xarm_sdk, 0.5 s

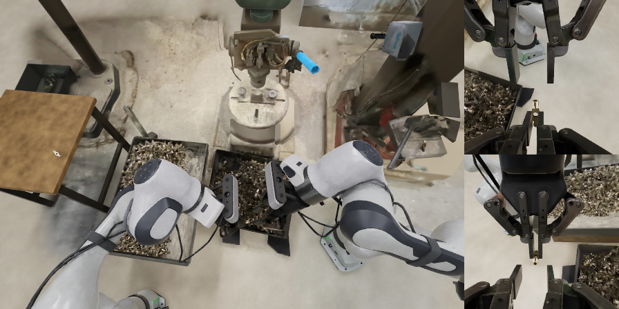R 126 -77 576, 0 65 -76, 93 -29 -24, 34. L 131 -26 538, -35 -47 -81, -93 30 23, 10. Camera 6 10 1319, 40 -10 -91, -31 -95 -4
right.set_servo_cartesian([126.4, -77.0, 576.0, -162.3, -36.8, 61.7])
right.set_gripper_position(326)
left.set_servo_cartesian([131.3, -26.0, 537.9, 163.8, -32.7, -98.8])
left.set_gripper_position(97)

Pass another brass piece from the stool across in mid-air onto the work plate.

right.set_servo_cartesian([125.6, -78.0, 576.4, -162.3, -36.9, 61.5])
right.set_gripper_position(329)
left.set_servo_cartesian([133.2, -25.9, 540.6, 163.6, -32.7, -98.9])
left.set_gripper_position(0)
